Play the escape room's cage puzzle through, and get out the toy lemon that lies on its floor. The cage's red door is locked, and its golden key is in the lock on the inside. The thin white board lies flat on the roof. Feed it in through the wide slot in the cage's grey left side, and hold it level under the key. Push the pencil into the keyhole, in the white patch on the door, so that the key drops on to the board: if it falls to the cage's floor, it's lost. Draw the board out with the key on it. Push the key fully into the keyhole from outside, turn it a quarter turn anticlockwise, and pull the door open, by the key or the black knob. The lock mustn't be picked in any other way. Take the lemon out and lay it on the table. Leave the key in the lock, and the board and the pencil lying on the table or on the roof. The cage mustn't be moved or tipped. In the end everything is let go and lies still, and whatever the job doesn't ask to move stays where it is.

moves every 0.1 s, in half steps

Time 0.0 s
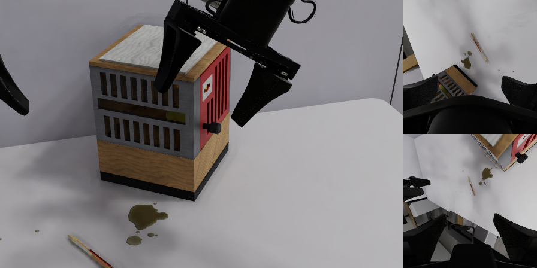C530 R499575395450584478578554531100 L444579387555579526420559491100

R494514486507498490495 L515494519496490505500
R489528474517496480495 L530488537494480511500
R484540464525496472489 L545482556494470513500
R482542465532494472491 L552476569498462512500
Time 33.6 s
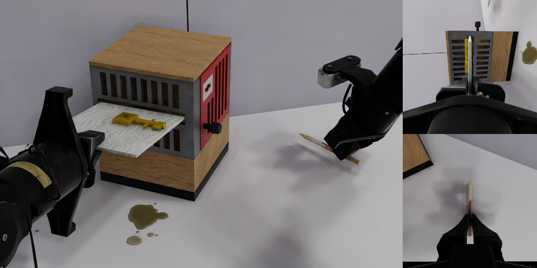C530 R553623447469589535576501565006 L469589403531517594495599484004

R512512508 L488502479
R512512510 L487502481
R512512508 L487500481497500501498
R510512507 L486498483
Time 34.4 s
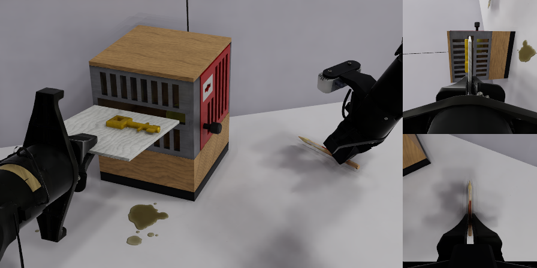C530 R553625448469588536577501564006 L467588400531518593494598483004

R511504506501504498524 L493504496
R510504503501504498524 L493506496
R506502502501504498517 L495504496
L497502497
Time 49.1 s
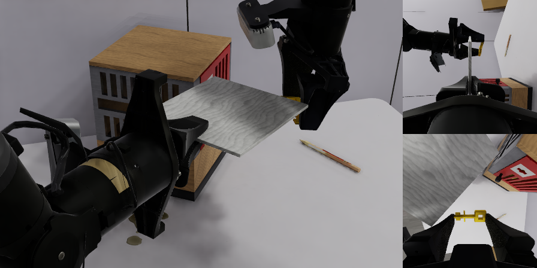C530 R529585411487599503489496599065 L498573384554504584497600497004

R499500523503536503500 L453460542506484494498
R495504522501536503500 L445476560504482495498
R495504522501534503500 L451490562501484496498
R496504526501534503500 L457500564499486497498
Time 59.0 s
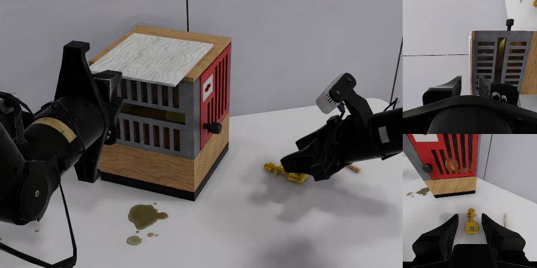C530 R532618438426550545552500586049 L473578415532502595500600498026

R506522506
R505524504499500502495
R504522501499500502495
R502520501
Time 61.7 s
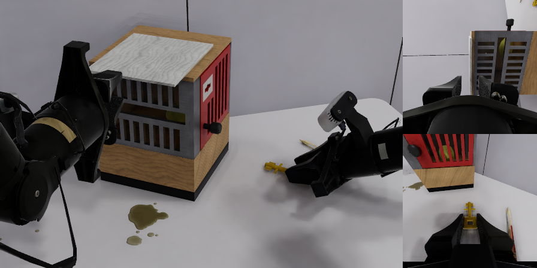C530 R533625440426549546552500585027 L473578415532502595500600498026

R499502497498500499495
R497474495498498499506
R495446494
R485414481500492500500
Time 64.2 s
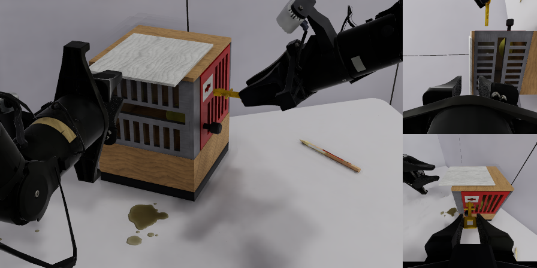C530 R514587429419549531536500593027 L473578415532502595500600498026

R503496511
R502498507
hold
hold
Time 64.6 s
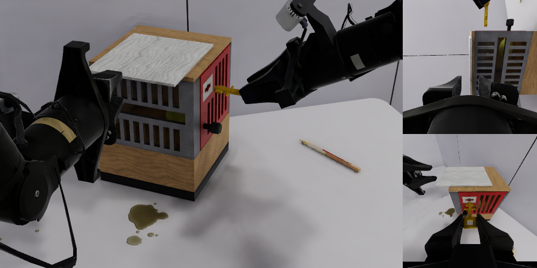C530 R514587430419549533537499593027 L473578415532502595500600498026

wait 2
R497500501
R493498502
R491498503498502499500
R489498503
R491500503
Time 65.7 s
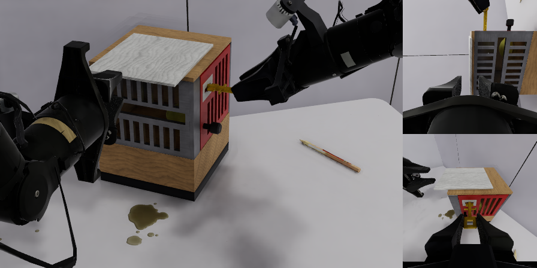C530 R511586431420550533538500592027 L473578415532502595499600498026

R496504501
R496504501
R498504499
R498504499
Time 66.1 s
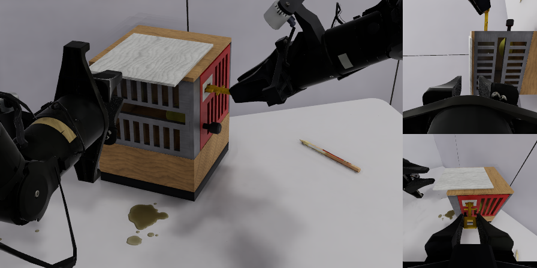C530 R511587431420550533539501592027 L473578415532502595499600498026

R498506499
R498504499
R498500499
R497500501
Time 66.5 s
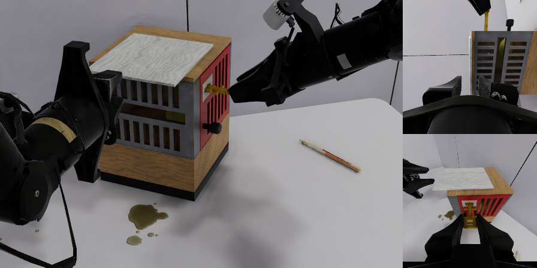C530 R511587431420549533539501592027 L473578415532502595499600498026

R495498503
hold
hold
hold
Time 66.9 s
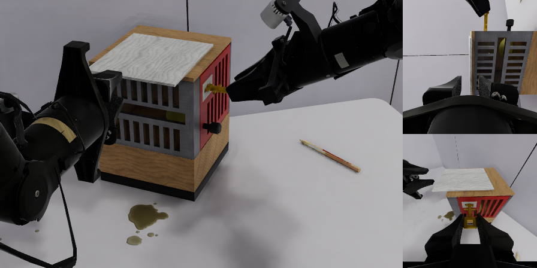C530 R510587431420549533539501592027 L473578415532502595499600498026

hold
R495500503
R488500505
R481500507
R479500508501500503500
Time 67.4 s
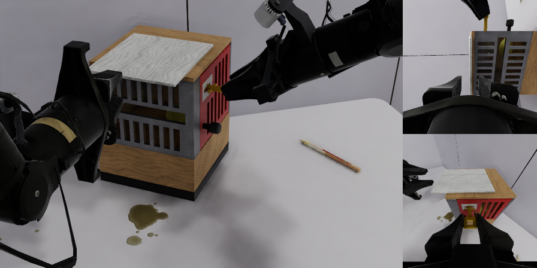C530 R508587432420550533538500593027 L473578415532502595499600498026

R486500506
R492500504
R497500501511500497500
R497500501523500493500
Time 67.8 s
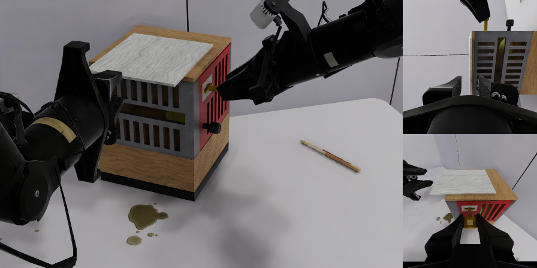C530 R507587432420549534538498593027 L473578415532502595499600498026

R498500499535502490500
R498498499540502487500
R498498499540502485500
R498498499540502485500
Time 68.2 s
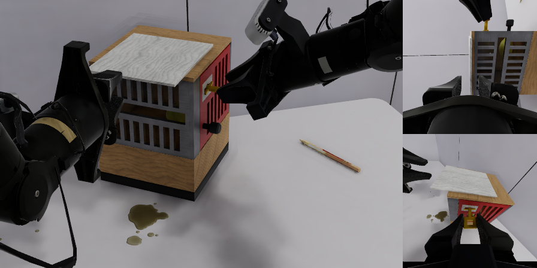C530 R507587432423547544537477590027 L473578415532502595499600498026

R498498499540500485500
R498498499540500485500
R498498499540500485500
R498498499540500485500
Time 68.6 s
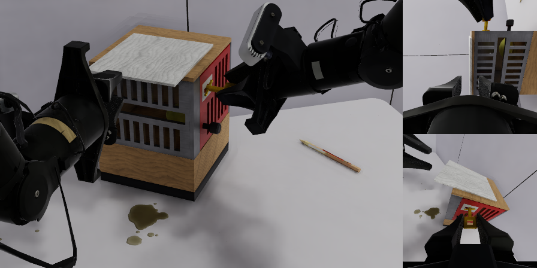C530 R507587432426542553534456583027 L473578415532502595499600498026

R498498499542500486500
R498498499542500486500
R498498499542500486500
R498498499542500488500
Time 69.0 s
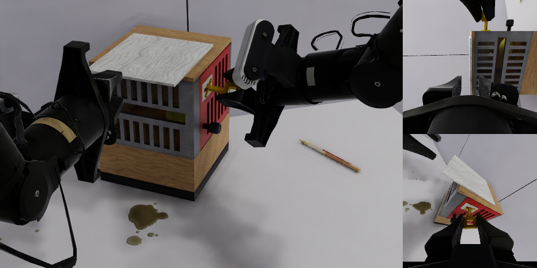C530 R507587432430536561529437572027 L473578415532502595499600498026

R498498499542500488500
R499498497542498488500
R499498497542498488500
R499498497542498488500
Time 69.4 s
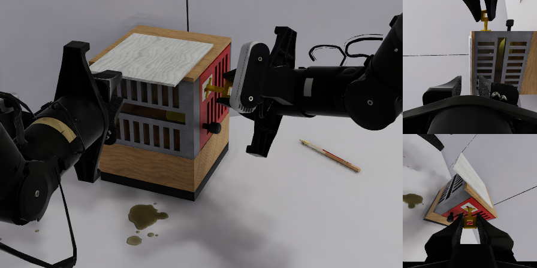C530 R507587432431528567524421557027 L473578415532502595499600498026

R499498497542500486500
R499498497542500486500
R499498497541498484500
R497498497539498483500
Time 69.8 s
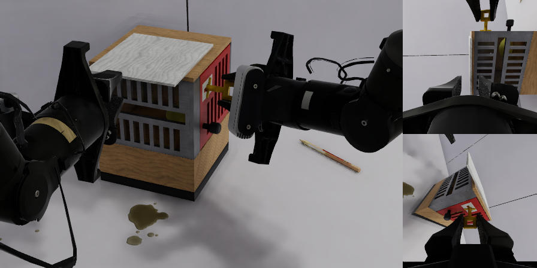C530 R507587432433519571516409539027 L473578415532502595499600498026

R497500497536496478500
R497500497535496475500
R497500497534496473500
R497502495532496470500
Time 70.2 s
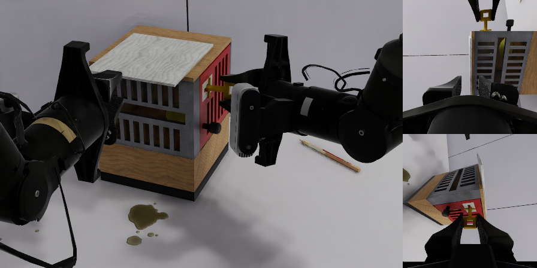C530 R507587432433515573504403523027 L473578415532502595499600498026

R495504494531496470500
R495504494531496468500
R497506497532498464500
R497506497533498462500
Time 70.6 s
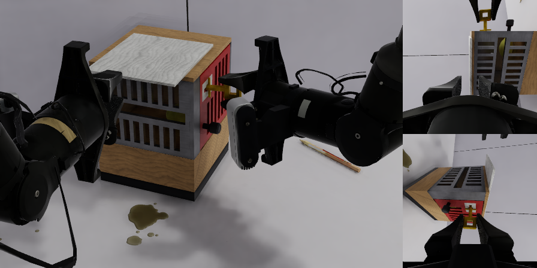C530 R507587432435514574489401509028 L473578415532502595499600498026

R497506497531500462500
R499508497531500462507
R499508497524500470500
R499506497515498480500
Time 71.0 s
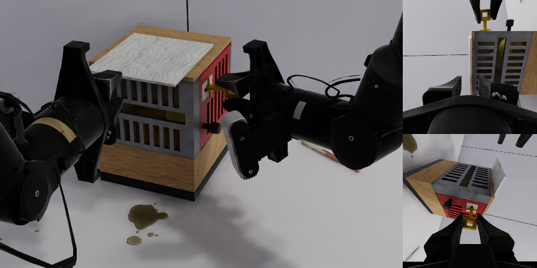C530 R506587431437514576476403498029 L473578415532502595499600498026

R501506498511498487500
R501506498508498488500
R501506498508498488500
R501506498507498490500
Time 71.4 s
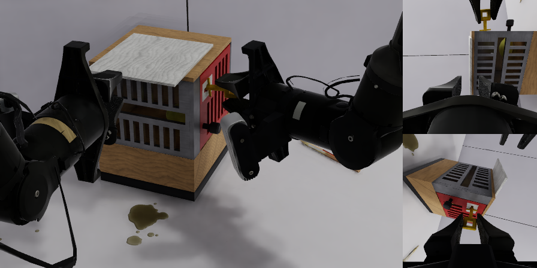C530 R506588431437514576475403496029 L473578415532502595499600498026

R501506498507498492500
R500506500504498493500
R500504500
R500504500
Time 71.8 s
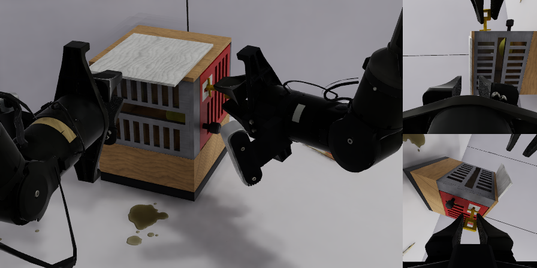C530 R506589431437515576468406491026 L473578415532502595499600498026

R500500500494500505500
R498494499495502509507
R500492500497502510500
R500492500498502506500
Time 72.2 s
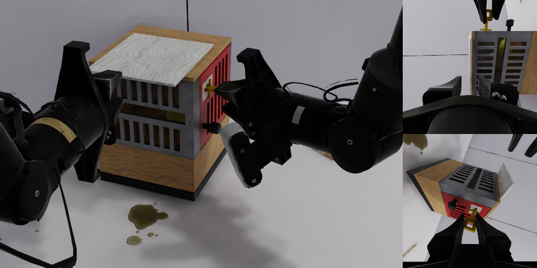C530 R506590431437516576469405494023 L473578415532502595499600498026

R501492503501502504507
R501492503
R501492503
R500494500501500503507
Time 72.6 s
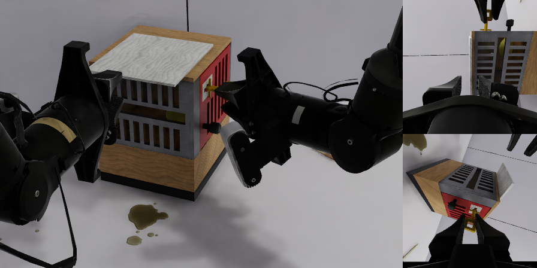C530 R506589431437516576470405494020 L473578415532502595499600498026

R500494500
R500494500
R500496500502500501507
hold
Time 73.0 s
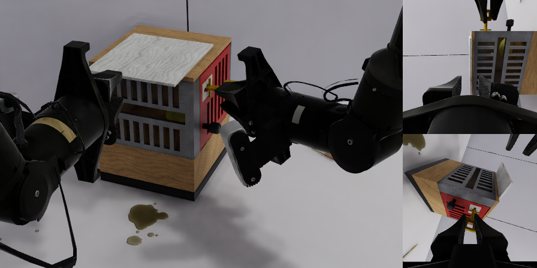C530 R506589431437515576470405494016 L473578415532502595499600498026

hold
R500498500500500500507
hold
hold
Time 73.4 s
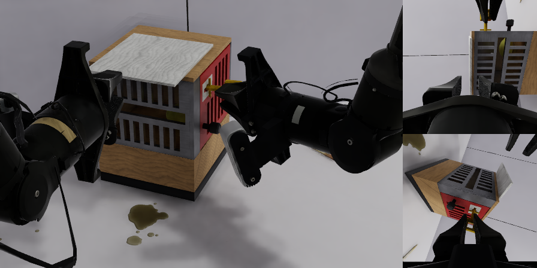C530 R506589431437515576470405494013 L473578415532502595499600498026

R500498500500500500507
hold
hold
R500500500500500500507
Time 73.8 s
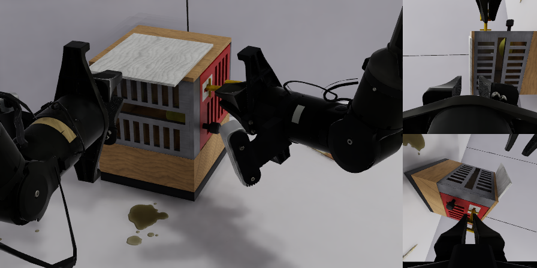C530 R506589431436515576470405494011 L473578415532502595499600498026

hold
hold
R500502500500500500507
hold
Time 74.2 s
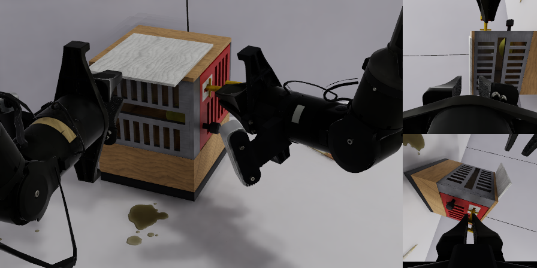C530 R506589431436515576470405494007 L473578415532502595499600498026

hold
R500502500500500500507
hold
hold
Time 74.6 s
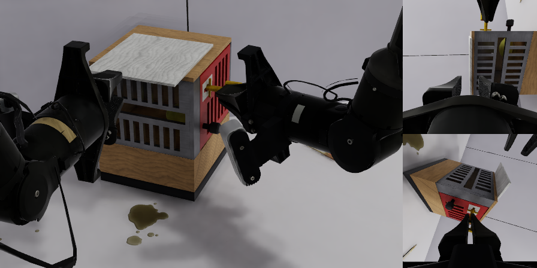C530 R506588431436514576471405493004 L473578415532502595499600498026

R500502500498500499507
hold
hold
R500502500498500499507
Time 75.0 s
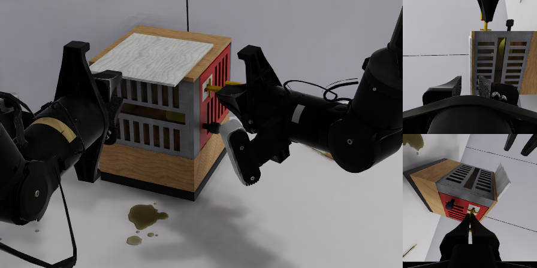C530 R506588431436514576471405493001 L473578415532502595499600498026

hold
hold
R500502500501500498507
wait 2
R500500500500500500540
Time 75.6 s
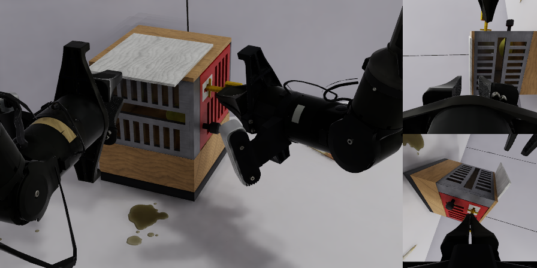C530 R506589431436514576471405494006 L473578415532502595499600498026

R500500500500500500540
R502502501501500498531
R502500501501500498512
hold
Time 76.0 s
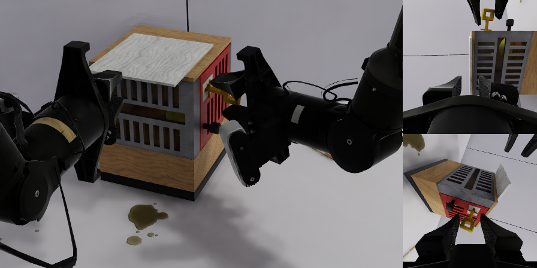C530 R506589431436515576470405494043 L473578415532502595499600498026

hold
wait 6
R501502503496500507500
R503502505492500512500
R504502508488500517500
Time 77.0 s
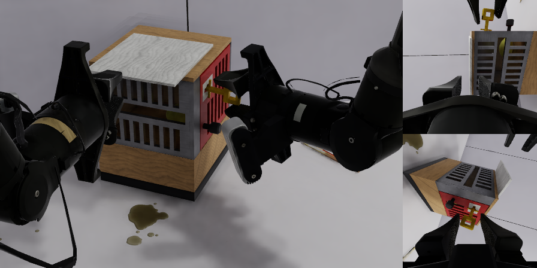C530 R507588432437515576473404496044 L473578415532502595499600498026

R502502507488498519500
R499502504491498514500
R496504501495498509500
R494504498
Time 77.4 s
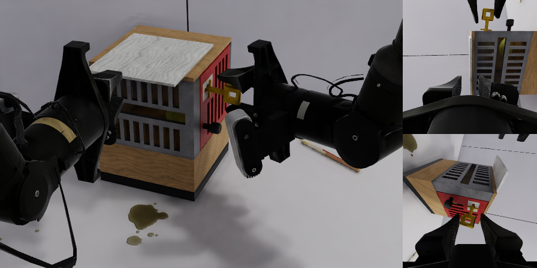C530 R508588433436514576479402500044 L473578415532502595499600498026

R494504498
R494504498499498502495
R496504499499498502495
R497502497499498502494
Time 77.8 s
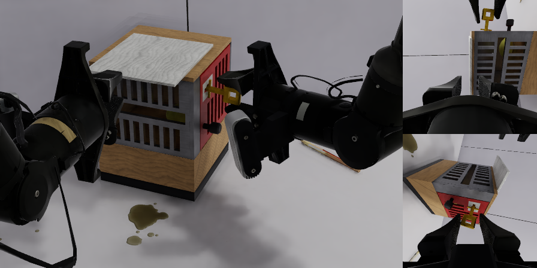C530 R507589433436514576479402501039 L473578415532502595499600498026

R497500497499498502494
R498500499500500500494
R500502500500500500494
R500500500500500500494
